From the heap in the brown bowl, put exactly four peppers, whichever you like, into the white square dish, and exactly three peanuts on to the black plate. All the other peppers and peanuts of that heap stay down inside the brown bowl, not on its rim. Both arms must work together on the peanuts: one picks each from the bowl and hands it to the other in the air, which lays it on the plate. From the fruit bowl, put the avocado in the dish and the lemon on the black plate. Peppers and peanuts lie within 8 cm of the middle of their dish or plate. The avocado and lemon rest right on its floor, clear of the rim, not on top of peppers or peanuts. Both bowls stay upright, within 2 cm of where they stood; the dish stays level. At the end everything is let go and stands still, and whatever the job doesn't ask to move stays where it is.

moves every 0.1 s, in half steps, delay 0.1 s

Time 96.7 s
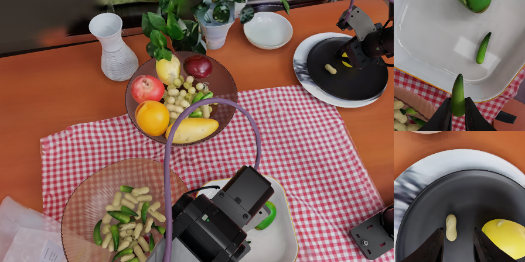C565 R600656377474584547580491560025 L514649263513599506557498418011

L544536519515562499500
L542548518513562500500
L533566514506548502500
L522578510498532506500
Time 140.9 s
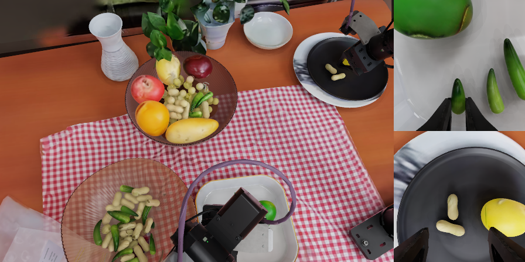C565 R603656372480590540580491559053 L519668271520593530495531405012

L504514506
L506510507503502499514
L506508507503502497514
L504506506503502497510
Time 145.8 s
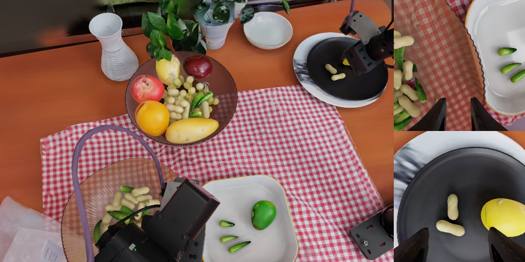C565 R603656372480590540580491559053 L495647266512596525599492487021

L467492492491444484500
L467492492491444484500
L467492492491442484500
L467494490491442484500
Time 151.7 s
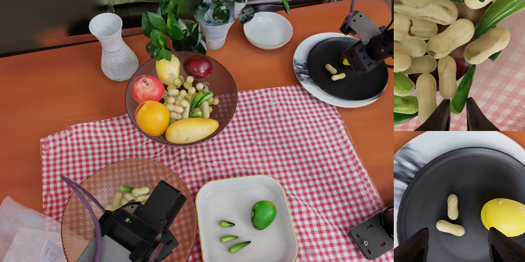C565 R603656372480590540580491559053 L480670259499600499580501560014

L507450511514502492500
L510412519525502486500
L514376525533502480500
L514350525541502475500
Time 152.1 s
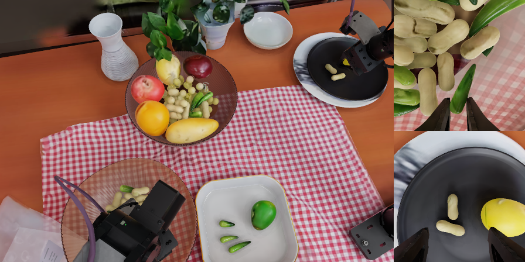C565 R603656372480590540580491559053 L480667259501600501580499560014

L512344519541502475500
L507396511528502483500
L503450503514502492500
L502494501502502501500
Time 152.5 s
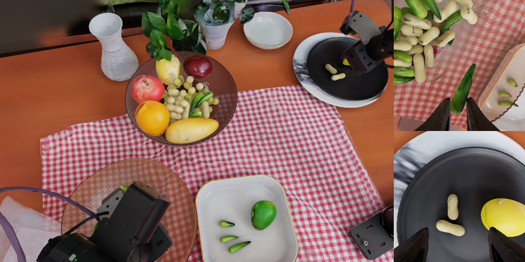C565 R603656372480590540580491559053 L482646263514597522579476557014

hold
hold
hold
L500496500
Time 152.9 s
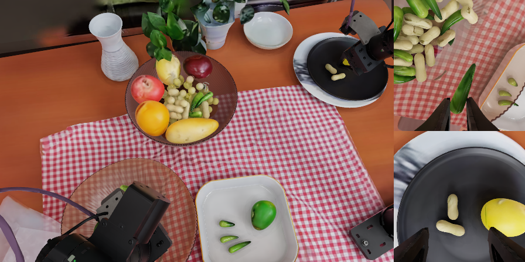C565 R603656372480590540580491559053 L482646262513597521579476557014

L499496502
L501496503
L501496503
L501496503
L501496503
L501496503
L501496503
L501496503
L501496503
L501496503
L505494504502506501500
L508492507504510501500
L519490513506524502500
L526490516508536503500
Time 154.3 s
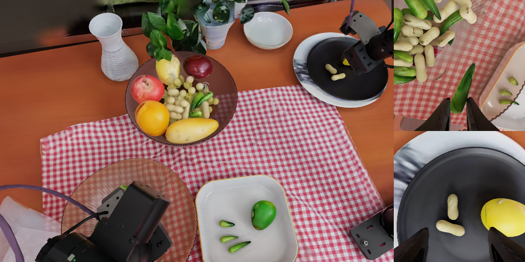C565 R603656372480590540580491559053 L482645263513597521580477555014

L532488518509546505500
L537488516509552505500
L541486515509554505500
L541488515509556505500
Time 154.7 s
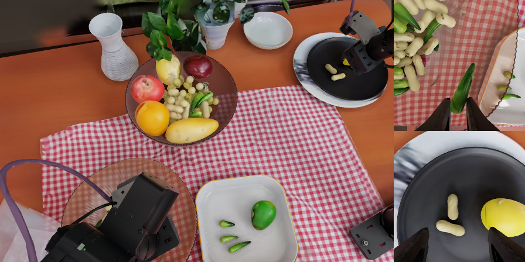C565 R603656372480590540580491559053 L486644266515596523590477537014

L542488513509556505500
L542488513509558505500
L540488513508558503500
L542488513508558503500
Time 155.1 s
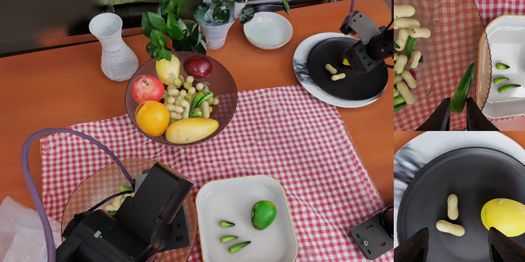C565 R603656372480590540580491559053 L491642269517596523597479514014

L543490512508558503500
L543492512509558503500
L543496510509558503500
L543498510509558503500
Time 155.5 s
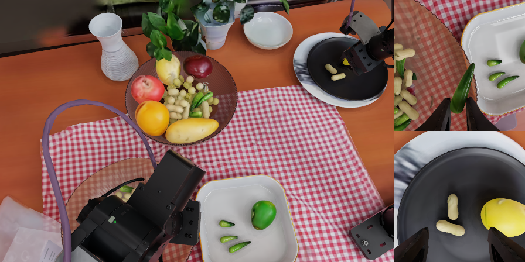C565 R603656372480590540580491559053 L497640273520595522597483484014

L545500512509558503500
L546502513509558503500
L545506512510558502500
L545510512512558502500
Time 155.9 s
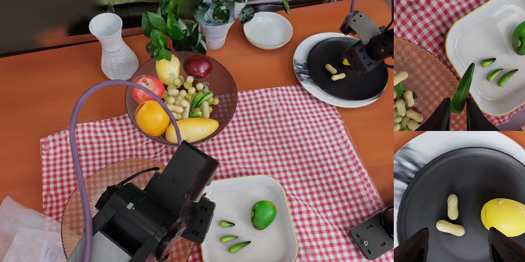C565 R603656372480590540580491559053 L502641275522595521591487461014

L545514512512558502500
L548514515513560500500
L549518516513560500500
L549520516513558499500
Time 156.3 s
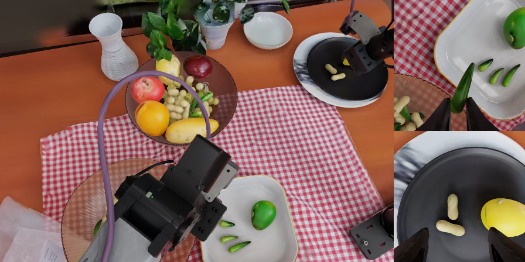C565 R603656372480590540580491559053 L507644278525595519576494435014

L550522514515558499500
L551524517516558497500
L555524518517558495500
L556526521517558495500
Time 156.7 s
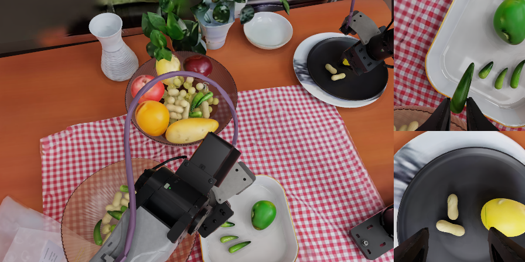C565 R603656372480590540580491559053 L512648280526595517556500417014

L554542520512558496500
L553558518509560499500
L540576506502546501500
L527586497494532504500
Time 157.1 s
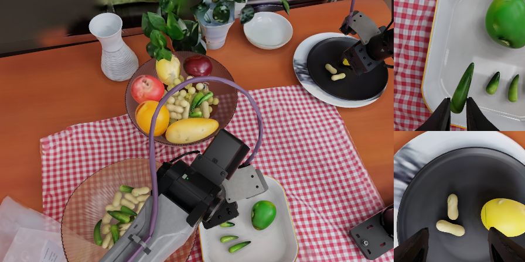C565 R603656372480590540580491559053 L517656283528595514532505405014

L519572490491518501500
L518552492492510499500
L517532494493506495500
L518516496496504494500
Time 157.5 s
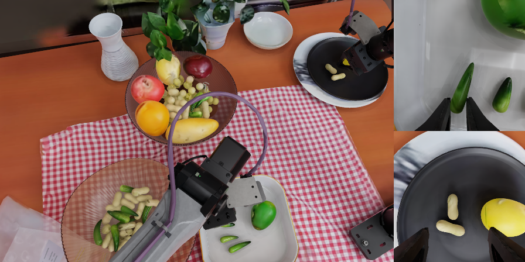C565 R603656372480590540580491559053 L517669282523597507523502403014

L518512496496504492500
L518508496496504492514
L517506495496504492513
L517506495496502492508
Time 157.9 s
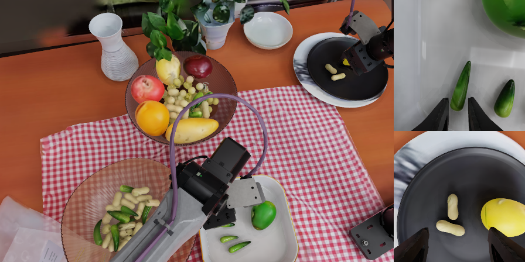C565 R603656372480590540580491559053 L517670282523597506522501403021

L517504495496502492500
L521480501502502490508
L524454505506502485508
L526412510514502480505
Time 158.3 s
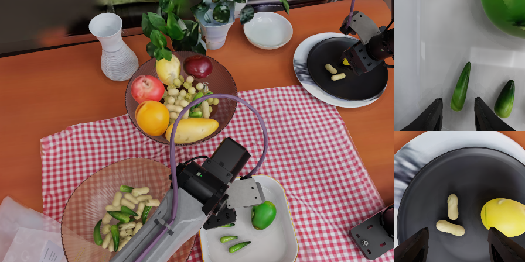C565 R603656372480590540580491559053 L517670282523597506522501402030

L529368513520502473500
L529372513520502475500
L527396508517502478500
L520438503508502484500
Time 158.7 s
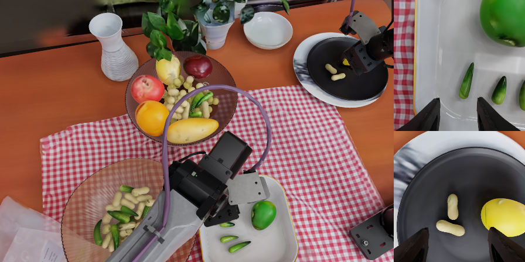C565 R603656372480590540580491559052 L519659283528595513522507403033

L516470497502502488500
L517474495502502490500
L517474495502502490500
L516474497502502490500
L516474497502502490500
L517474495502502490500
L517474495502502490500
L517474495502502490500
L517474495502502490500
L517474495502502490500
L514476497502502490500
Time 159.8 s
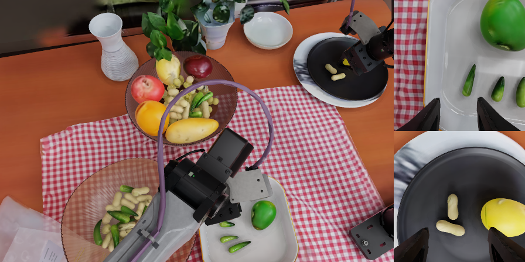C565 R603656372480590540580491559052 L519657284530594514522508403033

L513476500503502491500
L508478503503500492500
L506484502
L504488501
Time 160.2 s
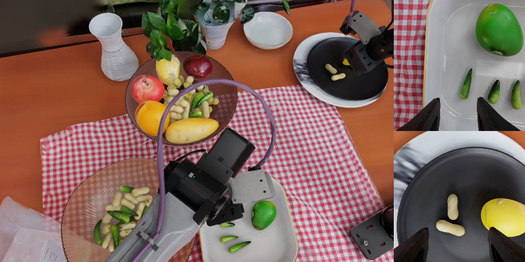C565 R603656372480590540580491559052 L521655283532594514521507403033

L503488503
L501488503
L501488503
L501488503
L501488503
L501488503
L501488503
L501490503
L501494503
hold
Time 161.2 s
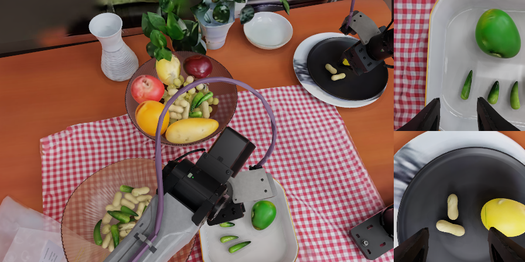C565 R603656372480590540580491559052 L521654283534593515521508403033

L498504499
L498504499
L498504499
L498504499
L498504499
L498504499
L498504499
L498504499
L498504499
L484494503501498503495
L468486505501498503495
L432462511505494504492
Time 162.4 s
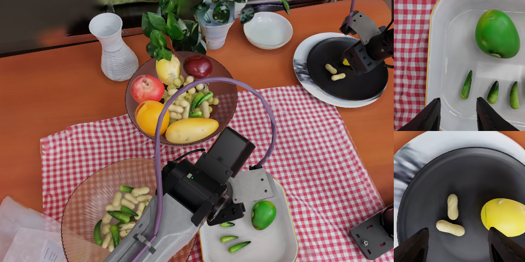C565 R603656372480590540580491559052 L521653283534593515522508403032

L401440519509490505495
L387442524511490506500
L388454525512490509500
L398476518508494512500
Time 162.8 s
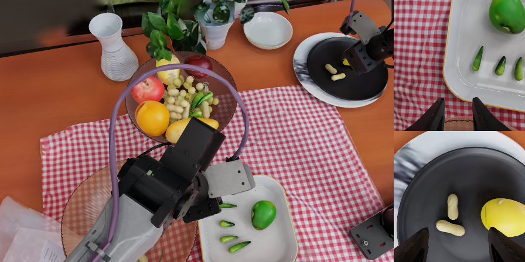C565 R603656372480590540580491559052 L510645285534592519526510404024

L430498510504498512500
L429512512504498512500
L420520513506496513500
L405522514508494514500
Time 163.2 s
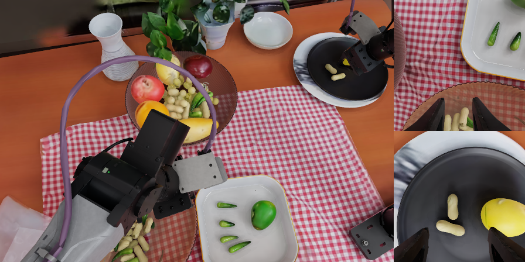C565 R603656372480590540580491559052 L497642287530592523530514406024

L422510520509494510500
L426508526512496509500
L426514526511496510500
L418524521508496512500
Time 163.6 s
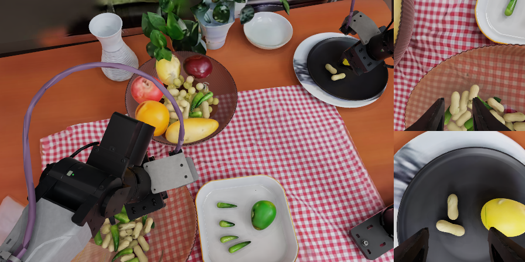C565 R603656372480589540580491559052 L484644288526593526534517407024

L426522522507496511500
L447532517503498510500
L470538512499502508500
L481544506497502509500
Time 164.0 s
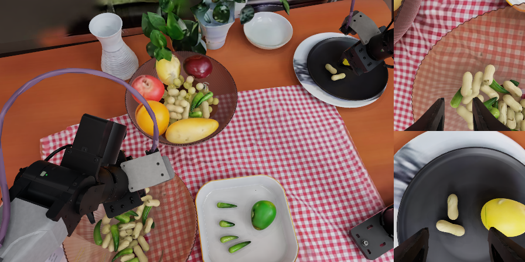C565 R603656372480589540580491559052 L474647290523593528537519409024

L483546505495502509500
L482552504492500510500
L480554503490500509500
L480558501490500511500
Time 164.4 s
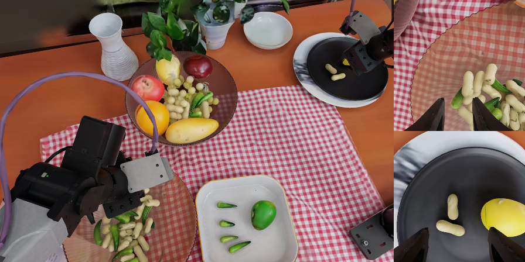C565 R603656372480589540580491559052 L474648290523593529536519409024

L480560501488500510500
L481560499488500510500
L479560499488500510500
L481552499490500509500
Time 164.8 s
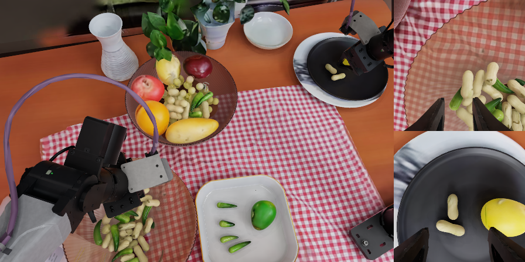C565 R603656372480589540580491559052 L473651290521594527536518408024

L483548500490500509500
L485544499493500508500
L485542499493500508500
L485542499493500508500
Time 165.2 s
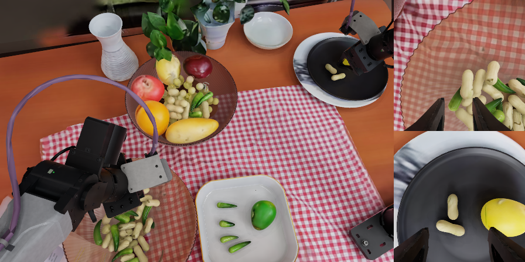C565 R603656372480589540580491559052 L472652290521594526536517408024

L485540501493500508500
L485538501493500508500
L485538499493500508500
L485538499493500508500
L485538499493500508500
L484538498493500508500
L484538498490500509500
L485536499491500507500
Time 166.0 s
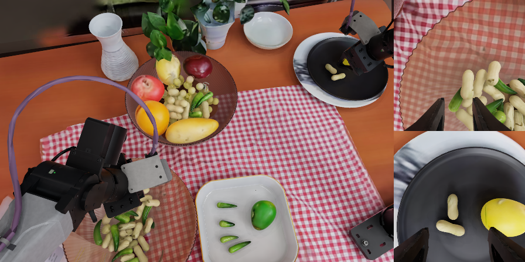C565 R603656372480589540580491559052 L472653290521594526536517408024

L488530498493502506500
L490524498493502506500
L490522498496500505500
L490522498494500504500
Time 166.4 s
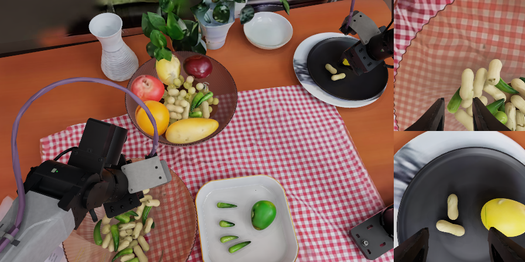C565 R603656372480589540580491559052 L472655290520595525535517408024

L492520499494500504500
L492520499494500504500
L492520499494500504500
L492520499494500504500
L492520499494500504500
L492518499496500505500
L494510500
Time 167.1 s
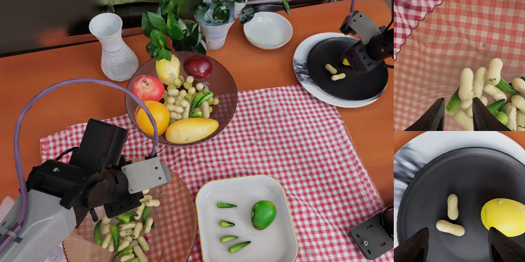C565 R603656372480589540580491559052 L471656290519595524535516408024

hold
hold
hold
L500514500495500502500
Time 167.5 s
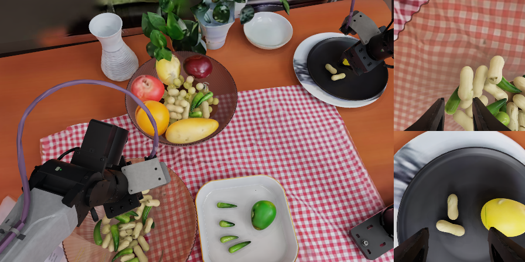C565 R603656372480589540580491559052 L471658290518596523535515408024

L498528499492500504500
L498538499490500503500
L498542495489500502500
L498530495491500501500
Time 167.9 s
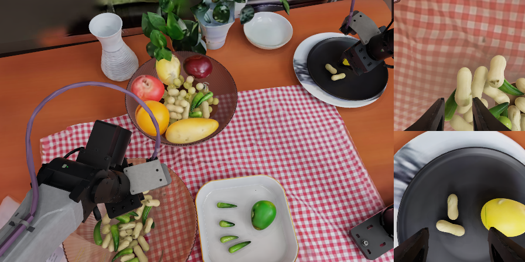C565 R603656372480589540580491559052 L470661290517597520535513407024

L499522497493500502500
L500512500
L502508501
R498484499500498500495 L502504501
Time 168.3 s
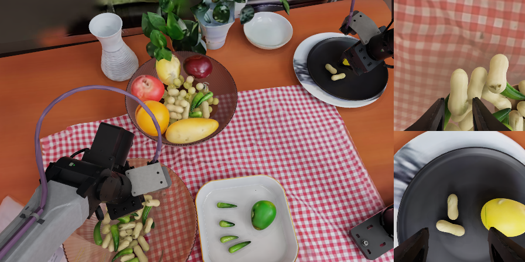C565 R603656372480589540580491559052 L470666289515598515535509407024

R496466499502498501495 L502504501
R478454479504494506500 L502504501
R457440465508488512500 L502504501
R446440455510486514500 L502504501
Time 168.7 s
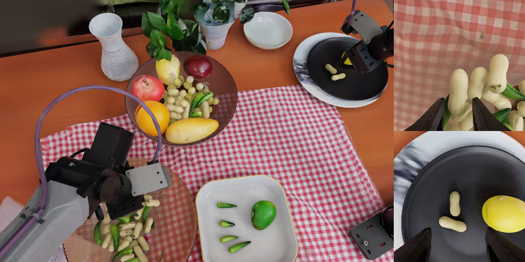C565 R603653371480589540580491560048 L470666289515598515535509407024

R431460438504482518500 L502504501500500500495
R425480432501480520500 L502502501500500500495
R423488427501482522500 L500502500500500500492
R441490446500486517500 L500502500500500500492
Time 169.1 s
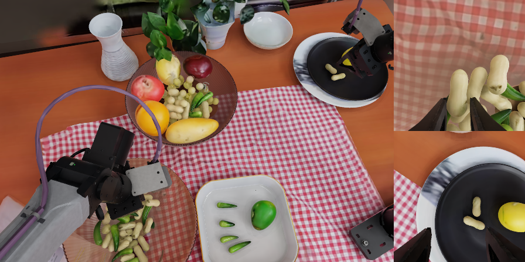C565 R596645364472585544576492565048 L470666289515598515535509407020

R441480453504486518500 L502498501500500500492
R438478454505486521500 L502494501500500500493
R427478439504484523500 L501490503503500499495
R440480454504486518500 L501490503503500499495
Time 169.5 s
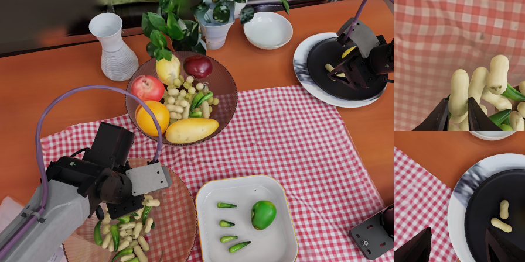C565 R588644355463583542571497570048 L470666289515598515535509407016

R441476457506486519500 L501490503503500499506
R440478454508486520500 L501490503
R429480439507484522500 L501490503
R442480455506488519500 L501490503
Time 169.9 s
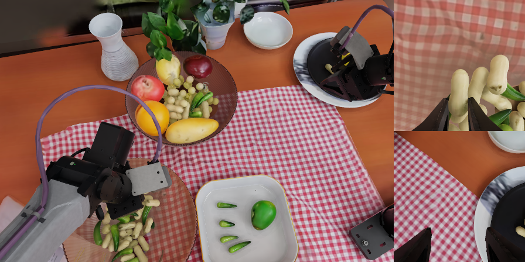C565 R578640345452578541565501576048 L470666289515598515535509407016

R442476460506488519500 L501490503
R441478459505488521500 L501490503
R429478444506484524500 L501490503
R444478456506488519500 L501490503
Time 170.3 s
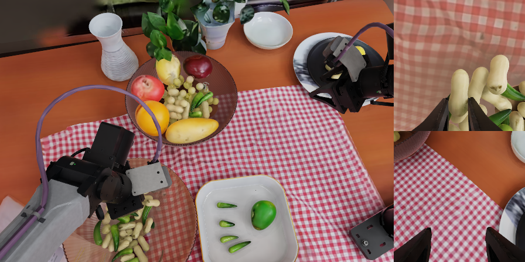C565 R569638338444573539560503580048 L470666289515598515535509407016

R445474458506488519500 L502472505507500498500
R441474457505488521500 L502454505512500496500
R431476445507486522500 L504438508515500495500
R447480459504490518500 L504442508515500495500
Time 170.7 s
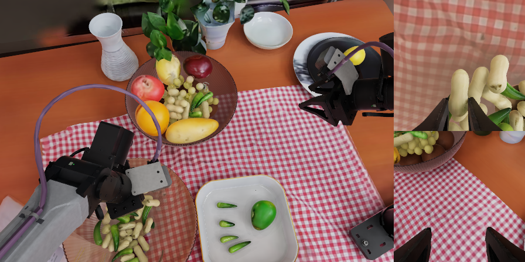C565 R561635329435567536553505585048 L470664290516597517535510407016

R447476463506492519500 L503436503514496492500
R446476463508492520500 L503432499514494490500
R434478448509488521500 L503420499516490487500
R451478465508494518500 L503434497511490487500
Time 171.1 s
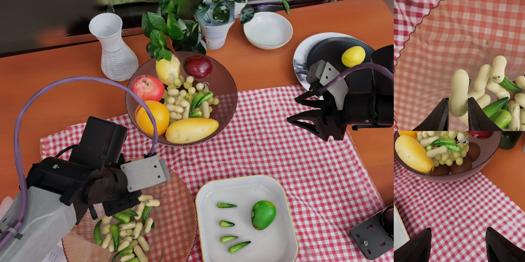C565 R552633320427560531545508589048 L470654291518595525536517408016

R451476471508496518500 L502454488504484482500
R445478469509496521500 L502476482495480479500
R432480453509490522500 L505482476492476476500
R450480469508496518500 L505484481493480478500
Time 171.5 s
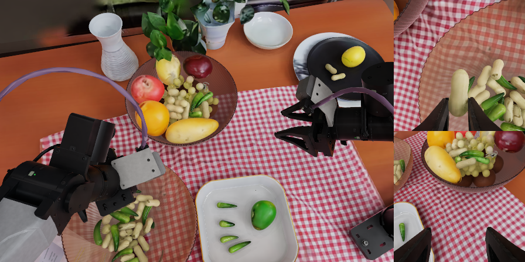C565 R545631313421555528538509592048 L471647291522593530541519411016

R450476473509498521500 L506482479494480476500
R443476468511498523500 L508482479494478476500
R434480454512492526500 L506484479493474474500
R447482472509496522500 L507486486495480479500
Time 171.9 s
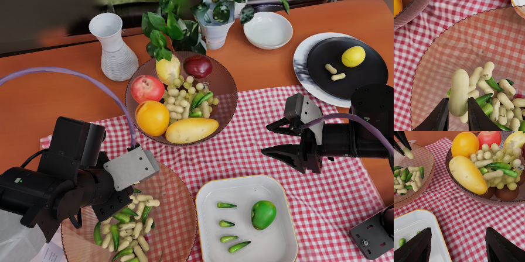C565 R537630305416549523531509595048 L470645289527592529551512415016

R447480476509498522500 L509486486494478476500
R441478470510498525500 L507486486494478476500
R431480451511492528500 L507488481491474473500
R446482467508496524500 L507488486494480476500
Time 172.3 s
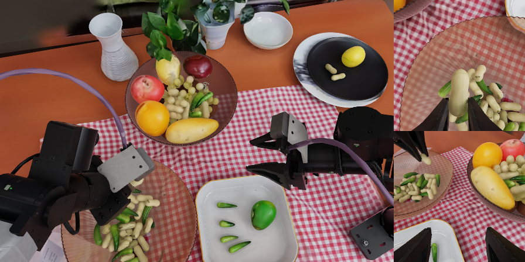C565 R528631295411542517522508597048 L470643287533590529561503421016

R447478472509498527500 L509486486494480476500
R442474468510496531500 L510488485492478476500
R431480449510492531500 L509488482491476473500
R447480463507496526500 L507490486493480478500
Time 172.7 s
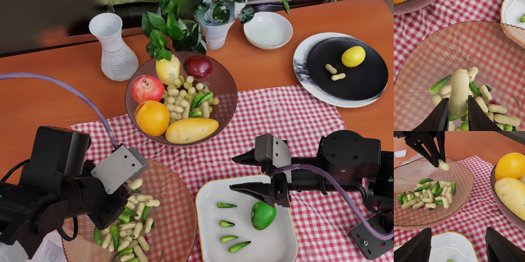C565 R519633288407535511514506599048 L471642285538588529569494428016

R446472467508496531500 L507488486494480476500
R440468465507496533500 L509486486492478476500
R429478450507492533500 L509486482491476473500
R444472462507494528500 L507488488493480478500
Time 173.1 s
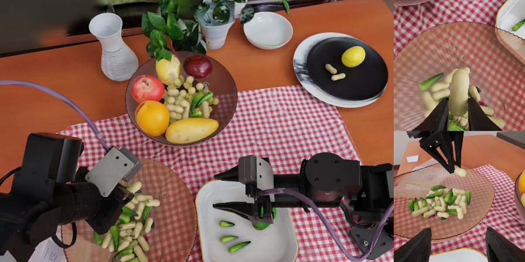C565 R511636280404529506508504600048 L471641283543586529575485435016

R432456475505498532500 L507488486492482476500
R420446481505500534500 L507488486490480475500
R405458475505498532500 L509488482489478472500
R430468481504498523500 L507488486491482478500
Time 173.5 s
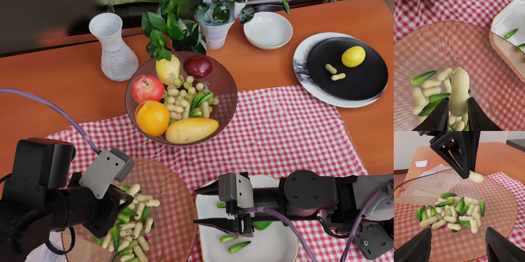C565 R501637275403522502503503600048 L471640281547583529579475444016

R433472490505500521500 L509486486491482478500
R426472498504502518500 L509486486489482477500
R415480499503502516500 L508488484487482476500
R429488497504502512500 L508490484489484477500
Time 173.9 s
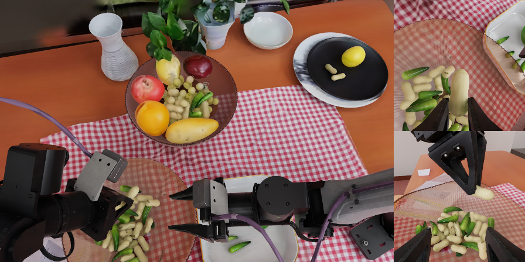C565 R490637273401517501501502600048 L471639279552580529581465453016

R459488495503502510500 L507488481487480472500
R478486496503502510500 L509486476482474468500
R488486498503502510500 L508482473478470462500
R490486498504502508500 L510478472477468459500
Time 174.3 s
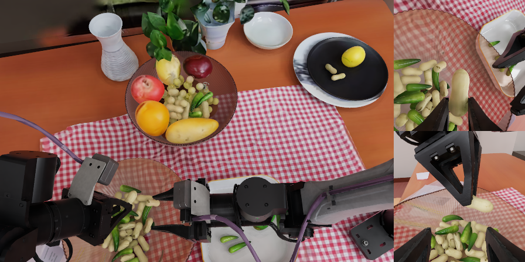C565 R484637273401516501501502600048 L471638276557577529581453465016

R490486498504502508500 L512478474479470460500
R490488498502502507500 L513482477480474463500
R490488498502502507500 L513482483482478468500
R491488497502502507500 L510484485484480468500
